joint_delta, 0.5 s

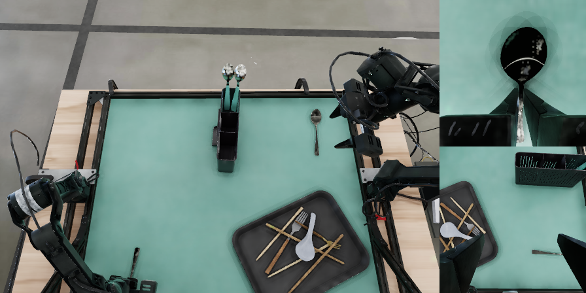R joints -39 60 79 -83 -20 -33, 78 -266 296, -1 53 -85, 100 0 -2, 80. L joints -58 115 71 -53 -6 37, -261 284 16, 17 -2 -99, 11 99 0, 5. Camera -298 21 1016, 42 0 -91, 0 -100 -1

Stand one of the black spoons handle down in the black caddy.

L498485522459498499495
